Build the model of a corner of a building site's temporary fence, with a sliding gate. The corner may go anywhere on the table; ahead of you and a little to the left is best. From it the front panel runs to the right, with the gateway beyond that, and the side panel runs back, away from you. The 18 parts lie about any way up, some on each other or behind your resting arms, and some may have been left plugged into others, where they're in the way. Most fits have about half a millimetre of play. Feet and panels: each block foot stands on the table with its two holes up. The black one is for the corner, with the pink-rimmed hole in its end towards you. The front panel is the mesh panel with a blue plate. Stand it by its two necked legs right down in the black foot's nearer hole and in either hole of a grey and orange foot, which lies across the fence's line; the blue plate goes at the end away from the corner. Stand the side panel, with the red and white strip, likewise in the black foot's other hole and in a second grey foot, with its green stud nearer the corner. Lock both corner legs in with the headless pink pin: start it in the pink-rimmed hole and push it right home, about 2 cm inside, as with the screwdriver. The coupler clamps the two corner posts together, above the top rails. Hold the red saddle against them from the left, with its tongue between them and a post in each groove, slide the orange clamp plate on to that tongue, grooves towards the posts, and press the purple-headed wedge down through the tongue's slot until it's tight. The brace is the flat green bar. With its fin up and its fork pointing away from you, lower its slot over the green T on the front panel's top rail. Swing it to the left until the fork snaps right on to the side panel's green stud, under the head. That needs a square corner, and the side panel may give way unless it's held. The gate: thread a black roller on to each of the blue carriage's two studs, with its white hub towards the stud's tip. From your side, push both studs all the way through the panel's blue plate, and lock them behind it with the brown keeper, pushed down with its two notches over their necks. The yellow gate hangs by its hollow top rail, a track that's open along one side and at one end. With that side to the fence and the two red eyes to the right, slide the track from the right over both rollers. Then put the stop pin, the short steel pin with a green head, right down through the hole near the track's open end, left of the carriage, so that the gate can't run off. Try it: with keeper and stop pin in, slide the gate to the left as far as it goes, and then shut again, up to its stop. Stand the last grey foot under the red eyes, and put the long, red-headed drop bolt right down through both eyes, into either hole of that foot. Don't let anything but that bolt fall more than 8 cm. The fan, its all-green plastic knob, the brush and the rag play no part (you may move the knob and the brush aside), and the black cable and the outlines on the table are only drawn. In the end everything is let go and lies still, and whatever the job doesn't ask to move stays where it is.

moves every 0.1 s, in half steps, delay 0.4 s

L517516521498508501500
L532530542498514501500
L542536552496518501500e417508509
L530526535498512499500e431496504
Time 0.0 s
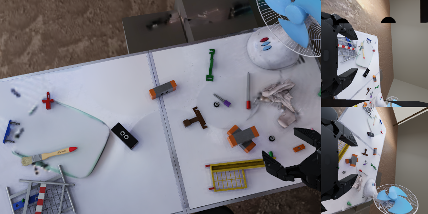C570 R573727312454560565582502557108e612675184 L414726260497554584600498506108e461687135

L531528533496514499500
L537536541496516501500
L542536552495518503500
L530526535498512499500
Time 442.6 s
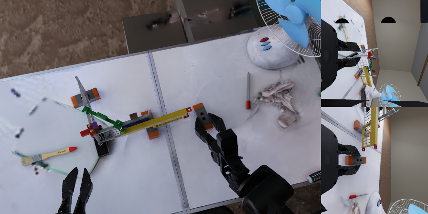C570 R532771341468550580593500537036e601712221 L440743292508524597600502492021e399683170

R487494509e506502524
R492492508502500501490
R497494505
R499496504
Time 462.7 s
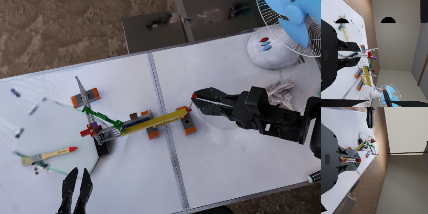C570 R520720338420545539542496591013e636647275 L440743292508524597600502492021e399683170

R500514500
R499526502
R499532502
R499530502
R499530502
R499530502
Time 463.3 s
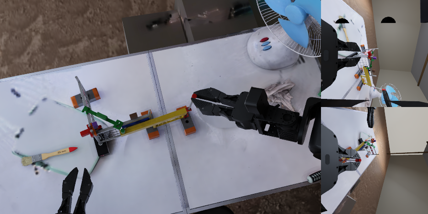C570 R520722339420545539542496591013e636649275 L440743292508524597600502492021e399683170

R499530502
R499530502
R499528502
R498526501
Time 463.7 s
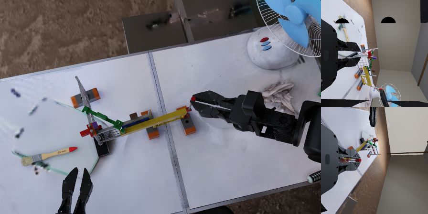C570 R520728339420545539542496591013e636655274 L440743292508524597600502492021e399683170

R499518502
R500512500
R500510500
R500510500
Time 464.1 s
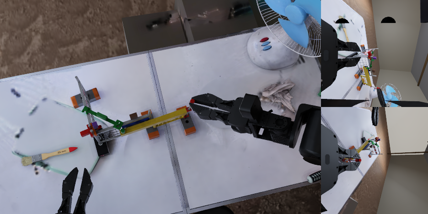C570 R519733339420545539542496591013e635660274 L440743292508524597600502492021e399683170

R500510500
R499508502
R498510501
R498510501
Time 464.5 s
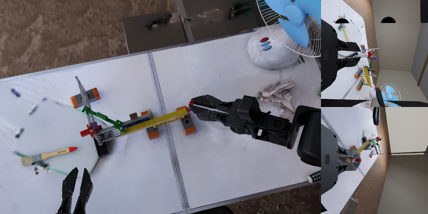C570 R519736339420545539542496591013e634663273 L440743292508524597600502492021e399683170

R499510502
R499504502
hold
hold
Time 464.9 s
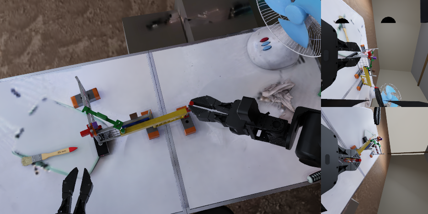C570 R519738340420545539542496591013e634665273 L440743292508524597600502492021e399683170

hold
R499502502
R499508502
R499510502
R500510500
R499510502
R499510502
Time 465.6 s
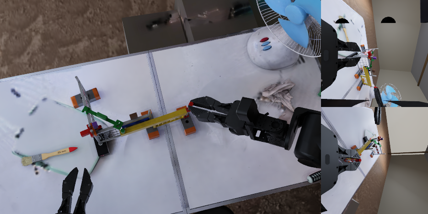C570 R519739340420545539542496591013e634666273 L440743292508524597600502492021e399683170

R499510502
R499510502
R499510502
R499510502
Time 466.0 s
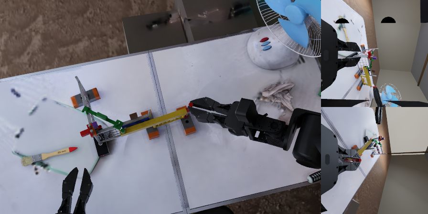C570 R519742340420545539542496591013e633668273 L440743292508524597600502492021e399683170

R499508502
R499508502
R499508502
R499506502
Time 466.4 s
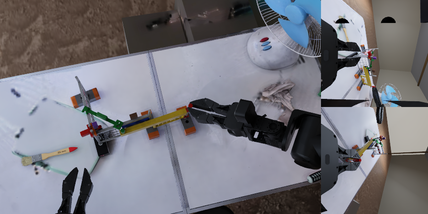C570 R519744340420545539542496591013e633670272 L440743292508524597600502492021e399683170

hold
hold
hold
hold
